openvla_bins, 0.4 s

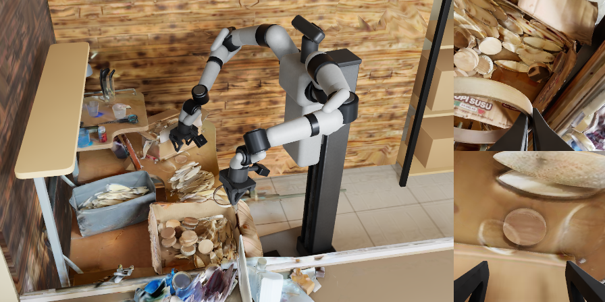R -183 -20 2128, -15 73 67, -64 44 -62, 59. L 21 152 1553, -12 84 53, 58 49 -65, 4. Camera 1267, 0 -83 -56

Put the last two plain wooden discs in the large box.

126 135 142 128 128 128 170 128 128 128 128 128 128 0
